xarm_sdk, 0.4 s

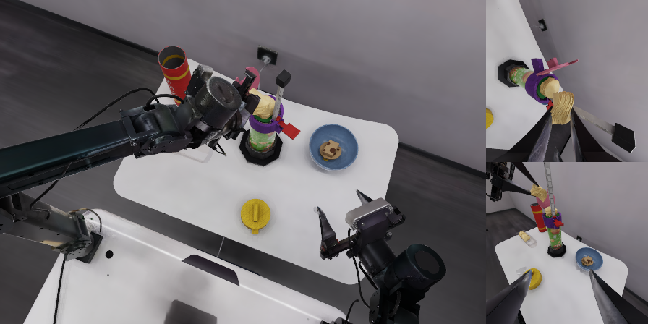R 257 -211 242, 69 64 -34, 68 -73 0, 87. L 371 20 314, 73 -30 -62, 56 -27 78, 26. Camera 75 -68 912, 28 10 -95, 34 -94 0
right.set_servo_cartesian([257.2, -210.6, 242.2, 179.8, -69.9, 43.3])
right.set_gripper_position(843)
left.set_servo_cartesian([371.1, 20.2, 314.1, 128.3, -1.4, 66.4])
left.set_gripper_position(253)

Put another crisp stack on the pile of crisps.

right.set_servo_cartesian([257.4, -210.6, 242.3, 179.8, -69.9, 43.2])
right.set_gripper_position(850)
left.set_servo_cartesian([382.0, 13.5, 324.4, 125.1, 0.1, 69.2])
left.set_gripper_position(237)
